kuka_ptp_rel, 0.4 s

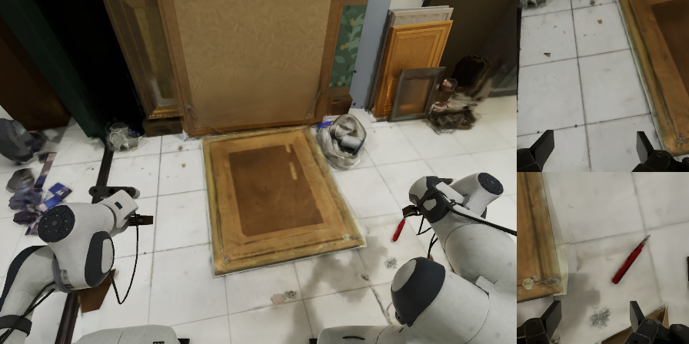R joints -2 -6 -38 -131 7 136 -44, 442 -642 277, 25 -1 -97, -1 -100 0, 76. L joints 5 -65 6 -161 3 125 8, 349 370 412, 48 2 -87, 0 -100 -2, 88. Camera -44 -19 1165, 62 -1 -79, 0 -100 1

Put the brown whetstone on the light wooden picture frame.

R: PTP_REL {A1 -2.70, A2 12.32, A3 -1.66, A4 8.99, A5 8.48, A6 -3.04, A7 -8.16}
R: GRIP(75.3)
